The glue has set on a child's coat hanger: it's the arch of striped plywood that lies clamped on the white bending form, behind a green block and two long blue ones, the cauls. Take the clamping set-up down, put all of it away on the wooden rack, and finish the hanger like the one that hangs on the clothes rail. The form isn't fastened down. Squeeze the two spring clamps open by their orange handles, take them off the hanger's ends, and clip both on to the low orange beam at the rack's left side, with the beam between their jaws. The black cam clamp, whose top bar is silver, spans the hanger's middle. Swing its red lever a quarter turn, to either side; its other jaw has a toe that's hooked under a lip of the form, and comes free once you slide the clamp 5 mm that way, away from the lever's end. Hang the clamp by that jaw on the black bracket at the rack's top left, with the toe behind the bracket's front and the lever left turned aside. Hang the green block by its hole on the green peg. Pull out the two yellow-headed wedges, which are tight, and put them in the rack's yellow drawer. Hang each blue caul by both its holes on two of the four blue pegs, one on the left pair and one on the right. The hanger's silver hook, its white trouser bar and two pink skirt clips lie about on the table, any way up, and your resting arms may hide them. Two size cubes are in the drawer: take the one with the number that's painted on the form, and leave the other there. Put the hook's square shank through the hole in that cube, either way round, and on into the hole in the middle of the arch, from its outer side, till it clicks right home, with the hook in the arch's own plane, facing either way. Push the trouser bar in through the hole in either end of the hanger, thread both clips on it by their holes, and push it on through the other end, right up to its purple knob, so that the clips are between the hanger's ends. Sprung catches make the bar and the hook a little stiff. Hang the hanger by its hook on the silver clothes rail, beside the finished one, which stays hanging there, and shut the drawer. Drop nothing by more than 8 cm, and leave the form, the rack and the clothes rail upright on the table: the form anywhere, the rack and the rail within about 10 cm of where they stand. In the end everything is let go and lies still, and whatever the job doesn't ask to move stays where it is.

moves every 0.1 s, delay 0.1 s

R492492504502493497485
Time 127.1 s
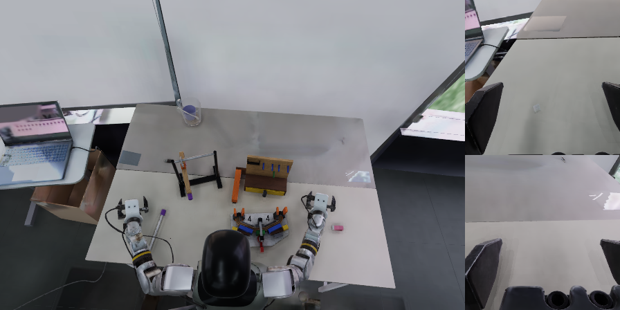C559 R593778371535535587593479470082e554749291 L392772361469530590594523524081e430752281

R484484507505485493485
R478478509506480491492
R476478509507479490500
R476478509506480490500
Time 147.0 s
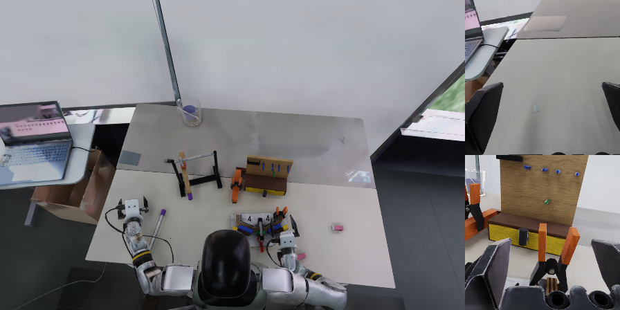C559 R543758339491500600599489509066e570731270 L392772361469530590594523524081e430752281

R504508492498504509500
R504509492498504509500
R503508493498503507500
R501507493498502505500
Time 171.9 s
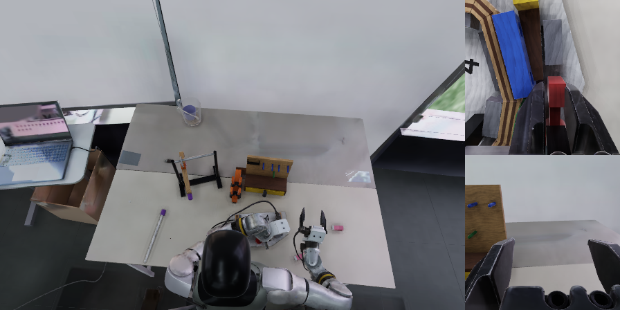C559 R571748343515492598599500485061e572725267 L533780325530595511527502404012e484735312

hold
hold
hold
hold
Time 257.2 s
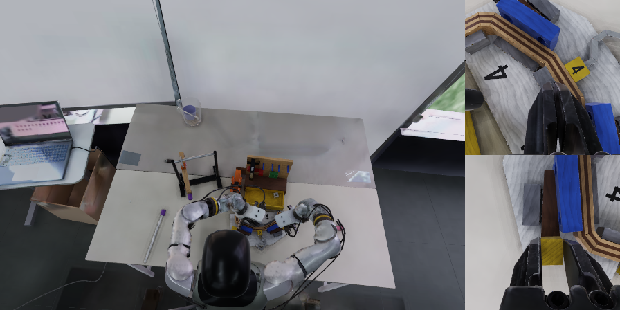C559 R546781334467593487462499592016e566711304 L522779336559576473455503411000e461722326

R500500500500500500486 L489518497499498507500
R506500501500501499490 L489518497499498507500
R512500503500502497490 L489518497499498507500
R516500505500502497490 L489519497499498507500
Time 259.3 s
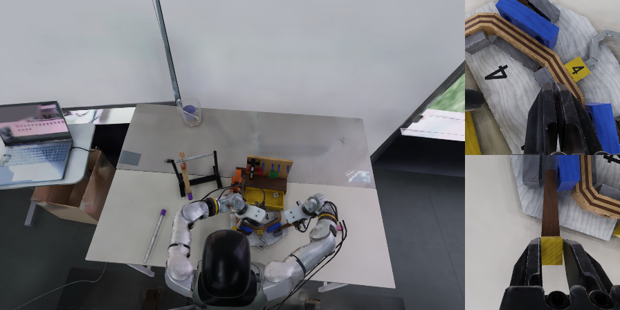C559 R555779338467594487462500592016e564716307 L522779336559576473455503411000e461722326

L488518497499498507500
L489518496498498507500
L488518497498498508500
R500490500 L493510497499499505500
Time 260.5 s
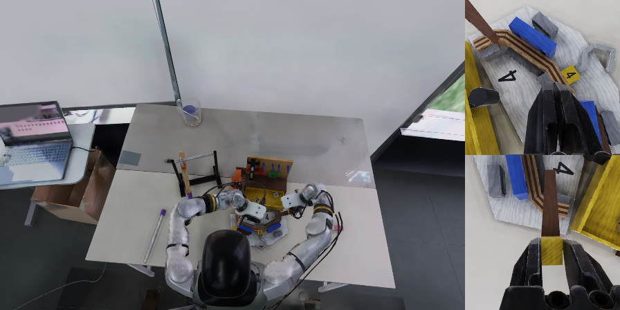C559 R551770349466593490475501597016e560713311 L522770335559576473456503410000e458715327

R479497524500521500490 L501498499
R477500521500521500490 L501498499
R477500519499521499490 L501498500
R477499519500521500490 L502498500
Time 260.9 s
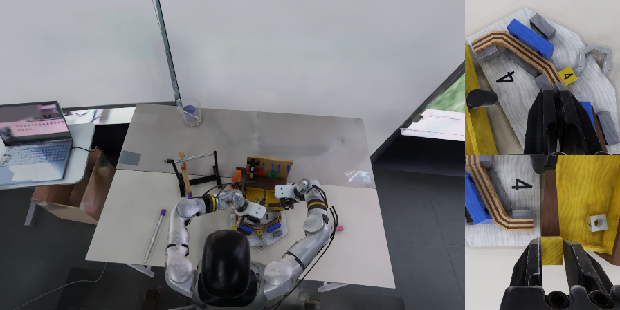C559 R544770357465594499500501600016e559711313 L522770335559576473456502410000e458715327

R486499513500514500490 L501498500
R486499511500512500490
R486497512501512500490
R484496513501513500490
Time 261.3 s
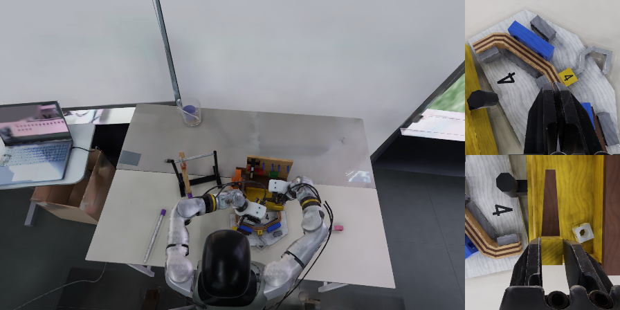C559 R539770361466594505520502598016e557709314 L522769335559576473456502410000e458715327

R489497509501508500490
R490496509501506500490
R491495510502506500490
R489494510502506500490
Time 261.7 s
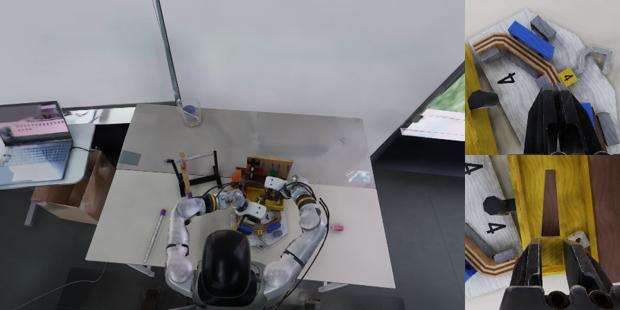C559 R537771363467594507529503596016e555709316 L522769335559576473456502410000e458715327

R490495510502506500490
R489495510502506501490
R489495510502506501490
R492494509502504501490
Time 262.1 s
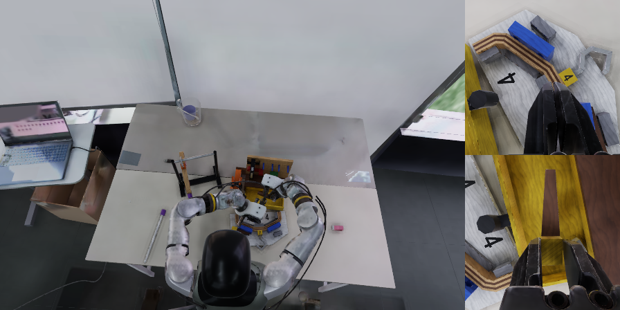C559 R535771364468594509536503593016e554709317 L522769335559576473456502410000e458715327

R494494507
R496493506
R497494505
R496494505
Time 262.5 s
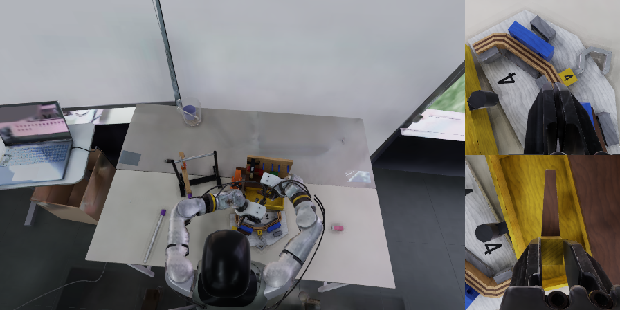C559 R534771365468594510538503592016e553709317 L522769335559576473456502410000e458715327

R497496504
R499497502
R500498501
hold
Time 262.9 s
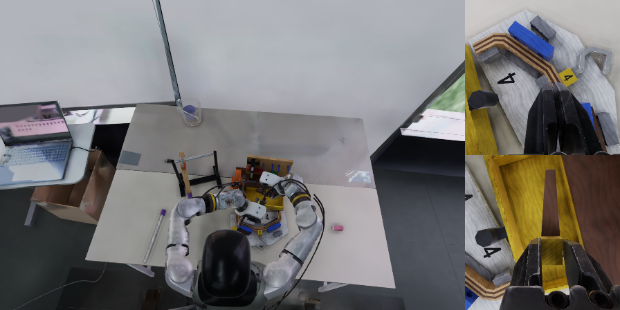C559 R533770366467594511537502593016e553708317 L522769335559576473456502410000e458715327

hold
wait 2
R501508502499499499490
R501514503
R502513503
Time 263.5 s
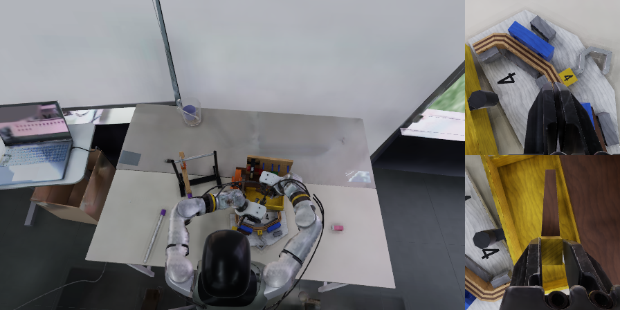C559 R533772367468594511537502593016e552709318 L522769335559576473456502410000e458715327

R503512500
R501511499
R500512499
R500511499
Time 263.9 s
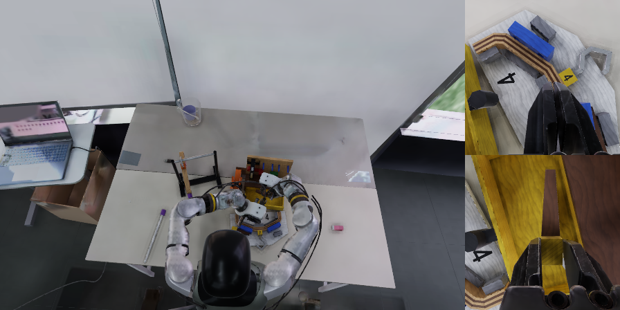C559 R534775367468594510537502593016e551712319 L522769335559576473456502410000e458715327

R500508500
R500508499
R500509499
R501511499
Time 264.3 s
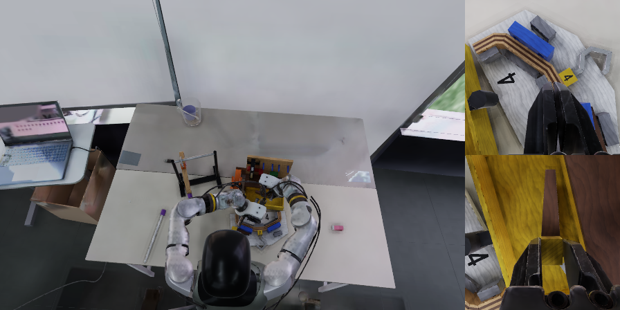C559 R534777367468594511537502593016e550714319 L522769335559576473456502410000e458715327

R501508499
R501504499
R500502498
R501503498
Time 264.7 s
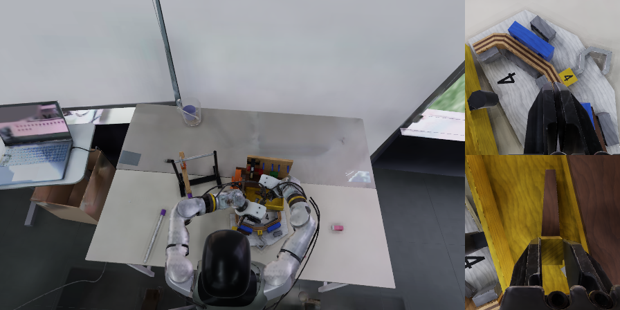C559 R533779367467594511537502593016e550715319 L522769335559576473456502410000e458715327

R501503498
R501502499
R501502499
R501502499
hold
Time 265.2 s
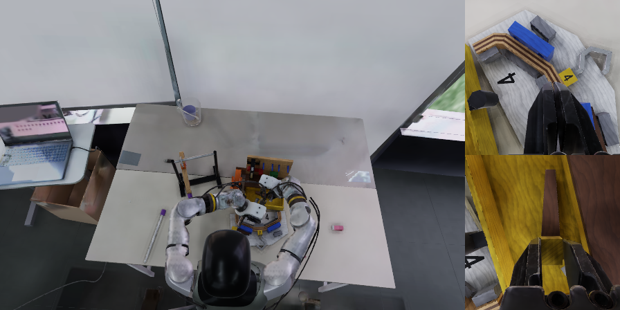C559 R534779367468594511537502593016e550715319 L522769335559576473456502410000e458714327

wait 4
L496501499506505503527
L492501499511510505527
L488503499515514508518
L487505499515515508500
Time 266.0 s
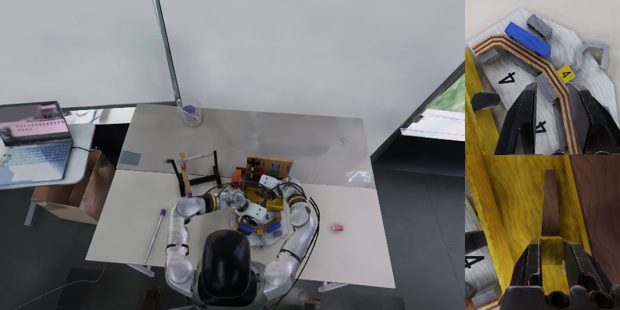C559 R534779367468594511537502593016e550715319 L521768335553581476448509415026e459712327

L487505498515515508500
L486505498515515508500
L486504499516515508500
L486504499516515508500
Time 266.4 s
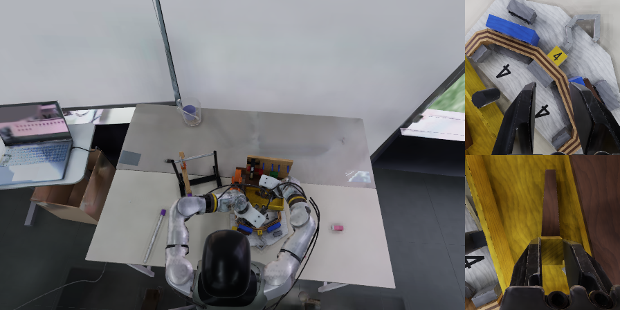C559 R534779367468594511537502593016e550715319 L517768335542589483432518429026e459707327

L486504499515515508500
L486505499515515508500
R500500500500499500514 L486505500515515508500
R500500500500499500509 L486504501516514508500
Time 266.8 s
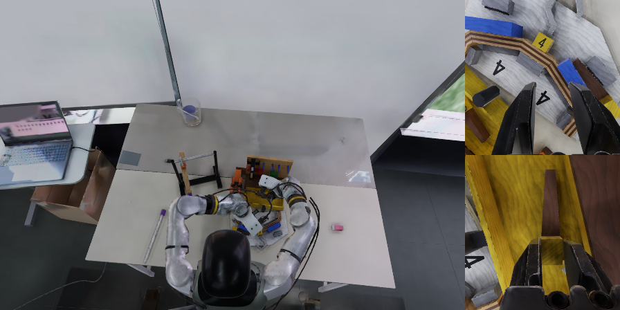C559 R534779367468594511537502593018e550715319 L513768334532594492418524448026e460702326

R500500500500500499506 L485504502516514508500
L485504502516514508500
L485504501516514508500
L485504501516514509500
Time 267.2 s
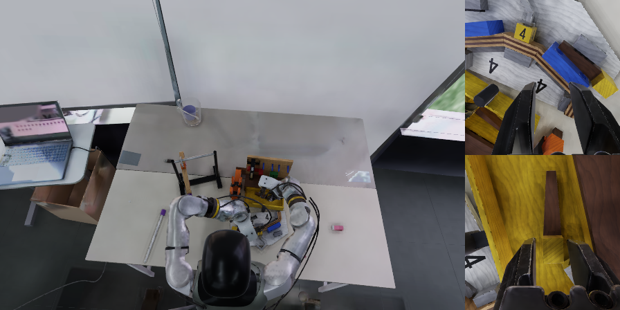C559 R534780367468594510536503593025e550715319 L510768334524597506409525468026e461697325

R500486501 L485505501515514509500e503495498
R500474500 L486505501515514509500e503496498
R495471487500493501500 L486504502516515508500
R490476473499487502500 L486503502517515508500
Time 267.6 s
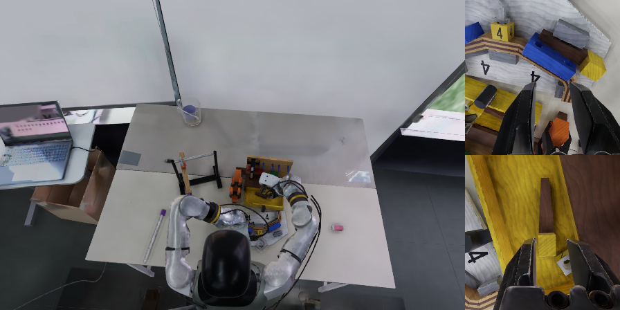C559 R534772367468594511535501594025e553710317 L506768334518596520403520489026e463694324

R485484463499481503500 L486503501516515508500
R481489460499479503500 L486503501515514508500
R480495460500478504500 L485503502515514508500
R480497461501478504500 L485503502516514508500
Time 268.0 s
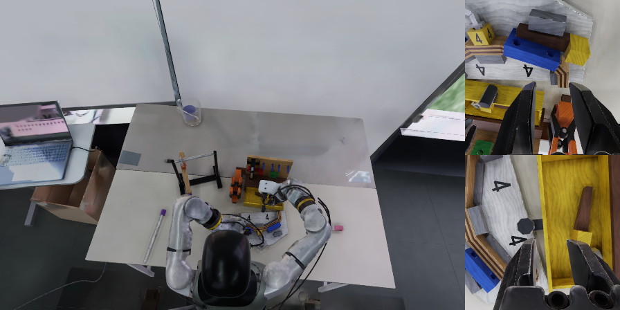C559 R530767354464593503514503599025e559704312 L502768333515593535401512510026e467691322

R482502464501479504476 L486503502515514508500
R483504469501482503476 L487503502513512507500
R486506474501485503490 L489502502511509505500
R490507478500488502500 L492502502506505503500
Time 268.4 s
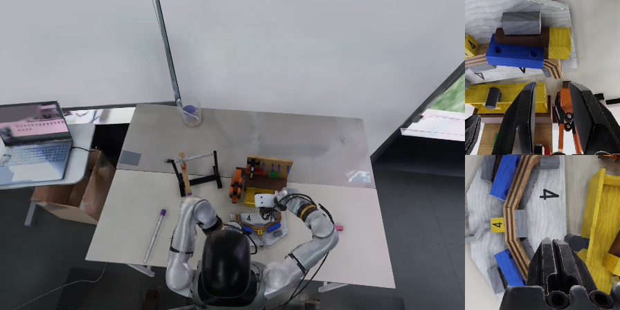C559 R525768343461592496493501600000e562702308 L499768333515587547404502527026e471690321

R492507482500491502500 L494502503503502502500
R493506486500493502500 L495503503
R494504488500494502500 L495503502
R495504489500495502500 L495503502
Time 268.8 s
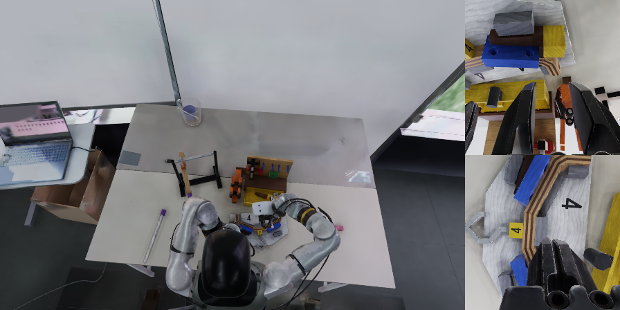C559 R523770338460591493484501599000e563703307 L499767333515586549404500529026e473690320

R495504490499495501500 L496503502
R495504490499496501500 L497503501
R495504490499496501500e503507498 L498502500
R495503491499496502500e503506497
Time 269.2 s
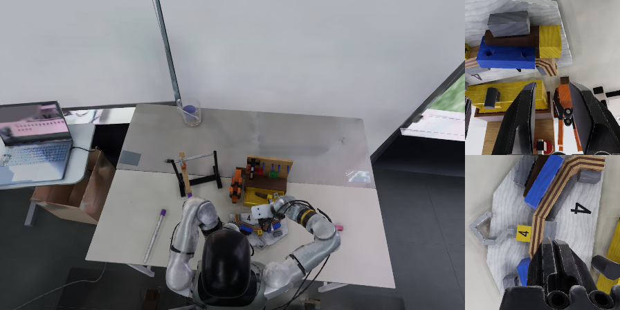C559 R522771335460591491480501598000e564703306 L498768333514586549404499529026e473690320

R497500497
R497498500
R497499499
R497499499
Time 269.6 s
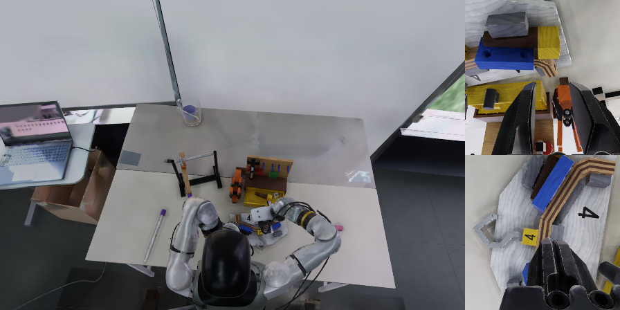C559 R522771334460591490478501598000e564704306 L498768333514586549404499529026e473690320

R497499499
R498500499
hold
hold
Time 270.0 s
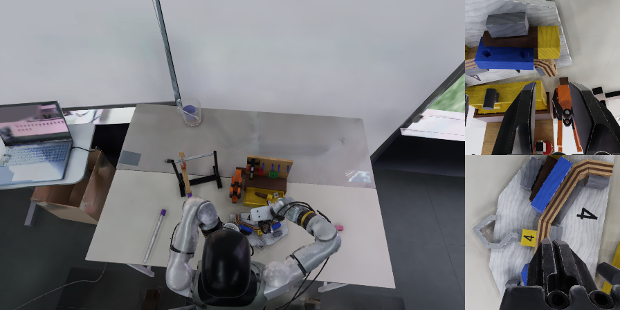C559 R522771334459591490478500597000e564705306 L498768334514586549404499529026e473691321

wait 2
R499508499 L502508499499500499500
R499517499501499501500 L504516499
R500518500 L504518501
R502516501 L503515503
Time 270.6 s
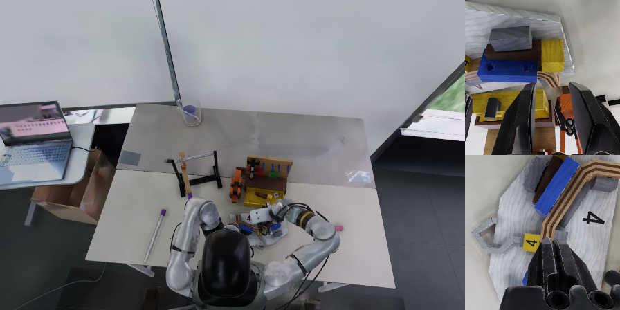C559 R521775333458590489476500597000e564707307 L499773332514587547404500529026e474694321

R503513500500501498500 L501513504
R504511499 L500511503
R505509498499501497500 L500509504
R506509497498501497500 L500505503
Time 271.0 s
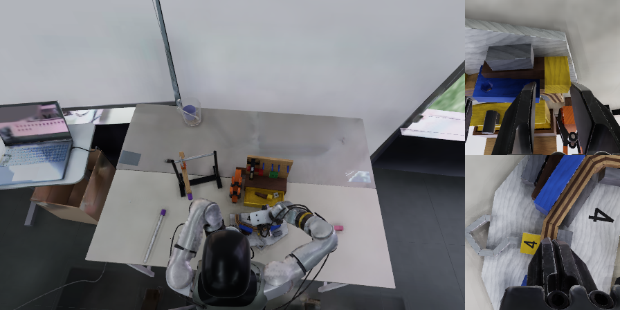C559 R521779333459590489476501597000e563708308 L499778333515587548404500529026e476699322

R507509496498501497500 L500501502
R509511495497502496500
R510513494497502495500
R509512494497502495500
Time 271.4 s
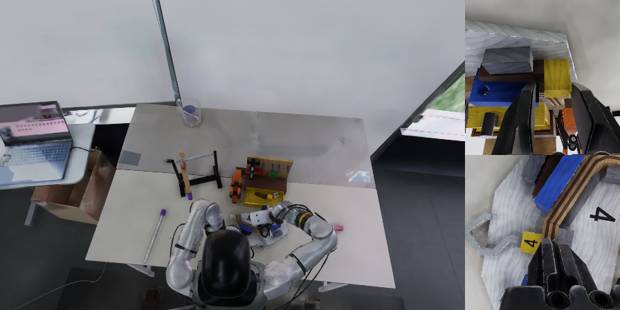C559 R521779333458590489476501597000e563709308 L499778333515586548404500529026e476700322

R509512494497502496500
R509512494497502496500 Le496501502
R508511495497502496500 Le496501502
R509511495497502495500
R509512494497502495500
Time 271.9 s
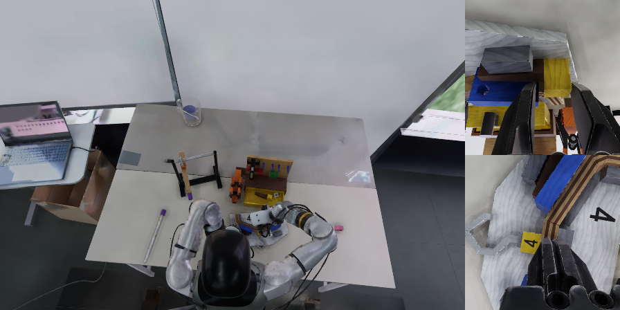C559 R521779333458590489475501597000e563709308 L499778333515586549404500529026e476701323

R509511495497502496500
R508511495497502496500
R508511495497502496500
R509512494498503495500
R509512494498503495500
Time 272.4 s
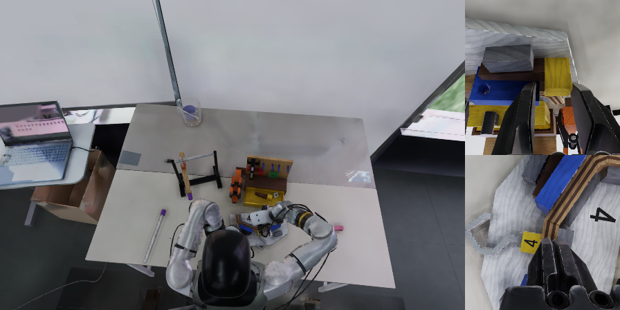C559 R521779333458590488475501597000e563709308 L499778333515586549404500529026e476700323

R508511494498503496500 L500500500499500499474
R508511495497502496500 L500500500499500499474
R508511495497502496500 L501501500499500499481
R509511495497502496500 L501500500500500500481
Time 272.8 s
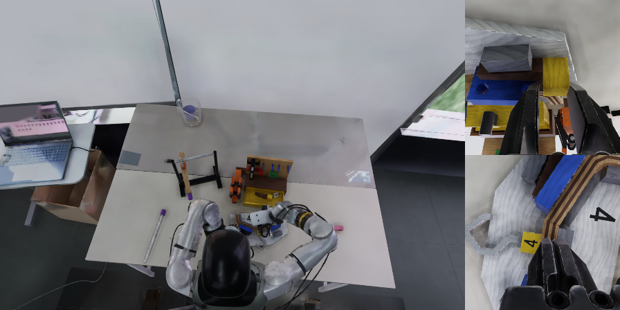C559 R521779333459590489475501597000e563709308 L499778333515586548404501528020e475700323

R509511494497502496500 L501500500500500500481
R509512494497503496500 L494501501500499501490
R509512494497503495500 L488501503500498503490
R508511495498503496500 L484501504500497503490
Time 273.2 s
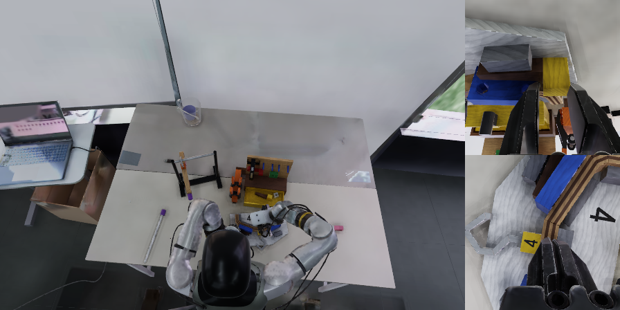C559 R521779333458590488475501597000e563709308 L499778333516586548404502529020e475700323

R508511495497503496500 L481500505501497504490
R508511494497502496500 L479500505501497505490
R509512494497502496500 L480499505501498504490
R509512494497503496500 L485498504500500501490
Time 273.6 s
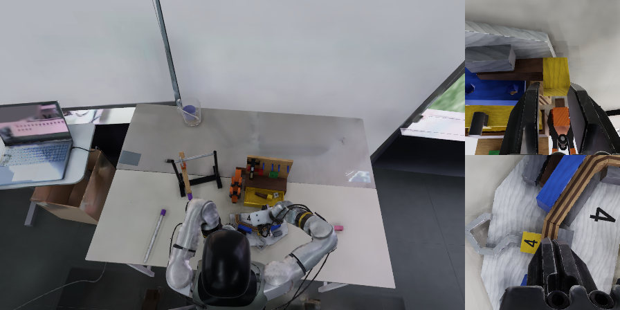C559 R521779333458590489475501597000e563709308 L494778335513587548404499526019e472699324

R509511495497502496500 L488497504500501499490
R509511495497503495500 L490496504500502499490
R509511494497503495500 L491496503500502499490
R509512494497503495500 L493498502e490499502
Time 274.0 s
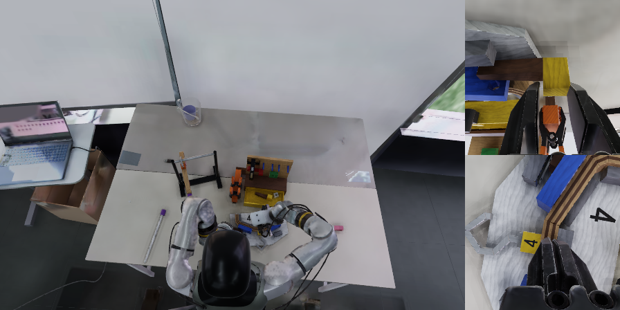C559 R521779333459590488475501597000e563709308 L491776336516587547404502528019e469698324

R508511495498503496500 L495499501e493501502
R509511495498503496500 L496500501
R508511495497502496500 L497500500
R509511495497502496500 L497500501
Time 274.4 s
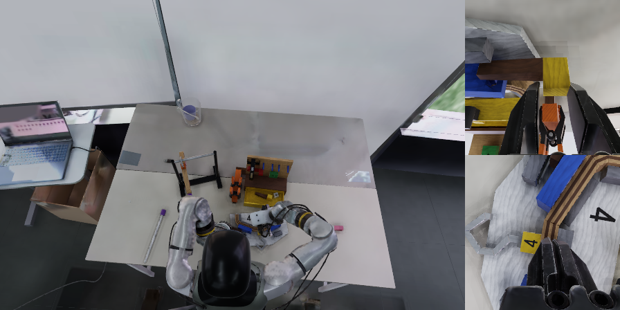C559 R521779333459590489475501597000e563709308 L491776336517586547404503529019e468698324

R509512494497502496500 L496500501
R509512494498503496500 L497500501
R509511494498503496500 L498500501
R508511495498503496500
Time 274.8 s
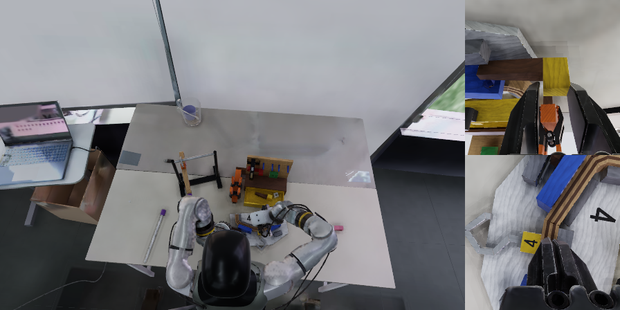C559 R521779333458590489475501597000e563709308 L490776336516587547404502529019e468698325

R509511495497502495500
R509511495497502495500
R504504498499502498500
R499496502501501500500
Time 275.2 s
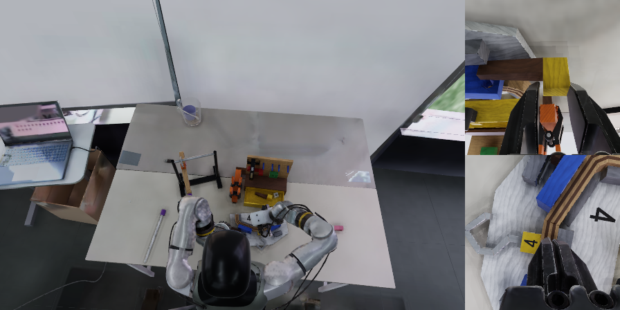C559 R521779333458590489475501597000e563708307 L490776336516587547404502529019e467697324

R499486501 L500489500
R500476502501501500500 L500477500
R504469496 L502468503
R510469489 L505466506
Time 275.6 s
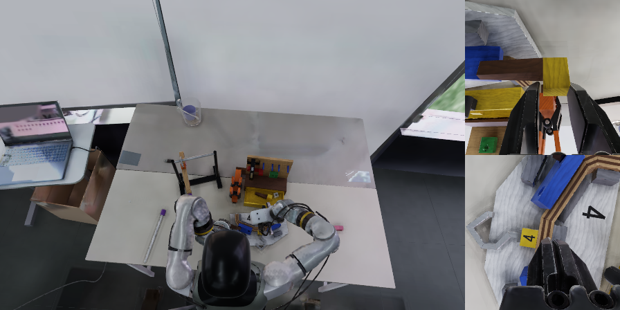C559 R522772334459591491476499597000e565705304 L490769338516585550404501528019e465691322

R517476483 L509472514498502501490e479476488
R519482479 L513478521498502501490e484486492
R521486478 L517479527
R514492485 L514485519
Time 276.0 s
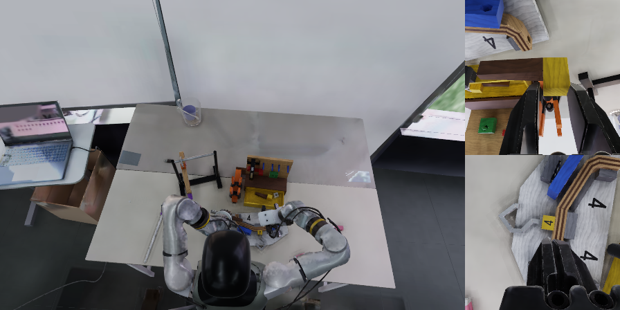C559 R529764328458591492478499598000e569701296 L493760345515586549404500530020e460684319

R506498492 L519494519499502499490
R500501497 L526501522
L533502529500503499490
L524500521
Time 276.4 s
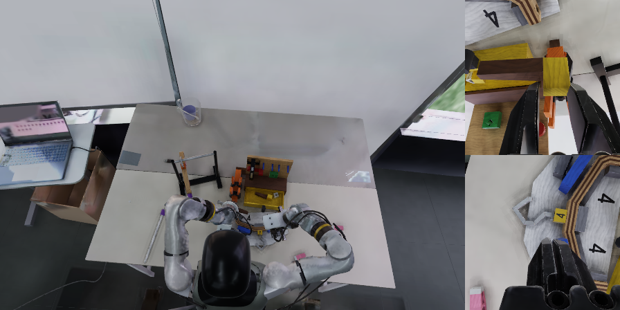C559 R531763326459591491476499597000e570700293 L500760352515587547405499532020e463685319

L525501520
L529505521501501498490
L534508524501502498490
L526502521
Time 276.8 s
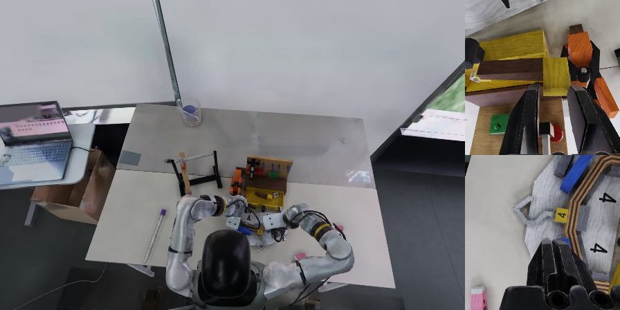C559 R531764326459591491477499597000e570700293 L509764359516587547407498535020e471692321

L522500518501501498490
L520500516
L520501514
L516499514501500498490
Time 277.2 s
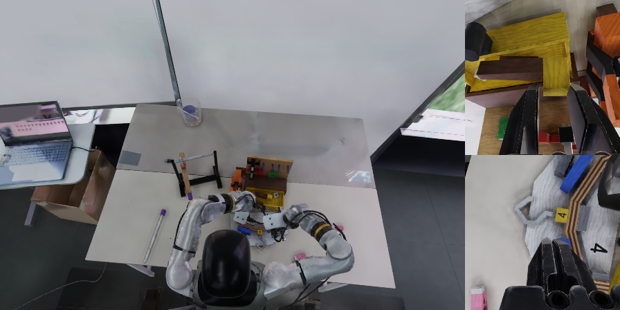C559 R531764326459591491477499597000e570700293 L516766363517587547407498537020e476698322

L514498512
L511498510
L509498509
L508498509
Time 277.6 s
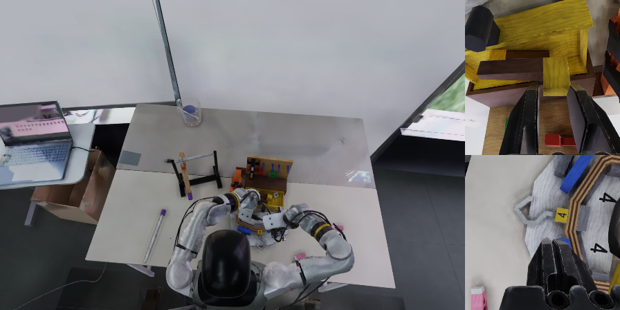C559 R531764326459591491477499597000e570700293 L519767365517587546407498538020e479702321

L509498509501500498490
L508498509
L506497507
L503495506
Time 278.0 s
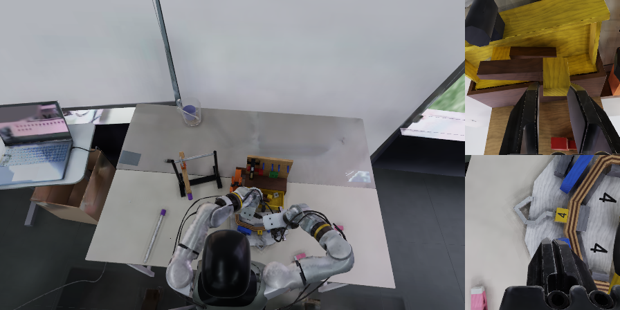C559 R531764326459591491477499597000e570700293 L521767367518587546408499538020e481704321

L502495504
L502497503
L502497503
L502496503
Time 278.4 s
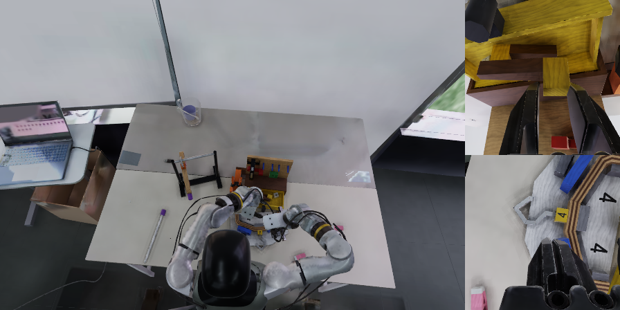C559 R531764326459591491477499597000e570700293 L521767367518587546407499538020e481705321

L502498502
L502498501
L501498501
hold
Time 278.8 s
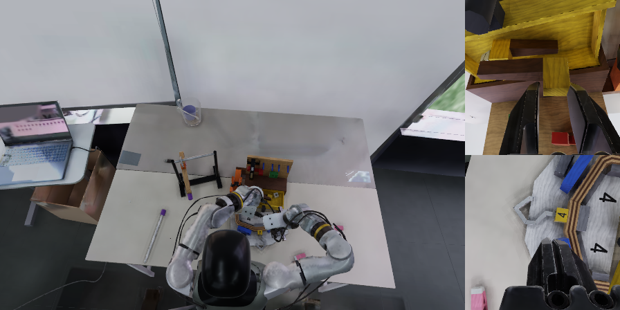C559 R531764326459591491477499597000e570700293 L522766368519586547407499538020e482705321

hold
L500508500
L501515500
L501513501501499499490
L500510503
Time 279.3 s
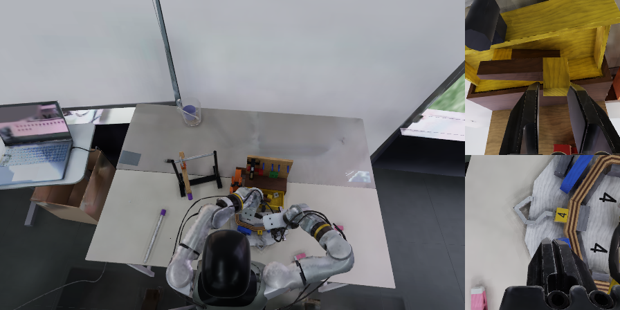C559 R531764326459591491477499597000e570700293 L522770367519587546407500538020e482708321

L500510502
L499512501
L500509502
L500506502
